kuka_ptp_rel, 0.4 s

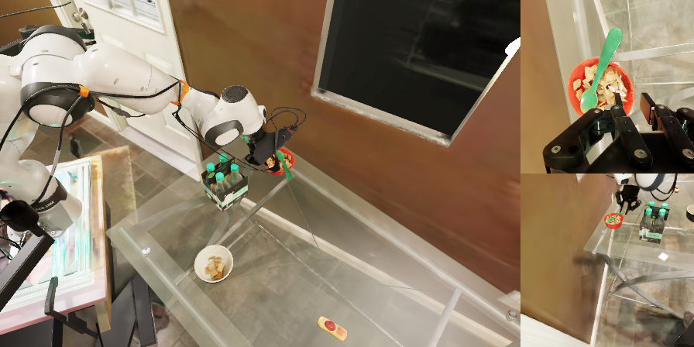R joints -25 37 20 -105 -19 158 -102, 721 -64 100, 33 2 -94, -89 -32 -32, 28. Camera 448 -731 949, 21 58 -79, 94 -33 1

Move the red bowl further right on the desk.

PTP_REL {A1 -2.41, A2 1.49, A3 2.38, A4 1.62, A5 1.03, A6 -2.16, A7 -3.61}
GRIP(28.0)
